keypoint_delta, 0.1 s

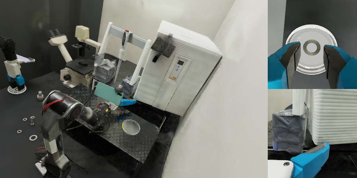R 97 569 786, 44 6 89, 90 -1 -44, 157. L -601 764 851, 2 100 8, 96 1 -29, 40. Camera 782, 15 54 83, 96 -27 0

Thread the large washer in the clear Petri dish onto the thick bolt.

R500500500500500500500500500 L500506498495499498504500495
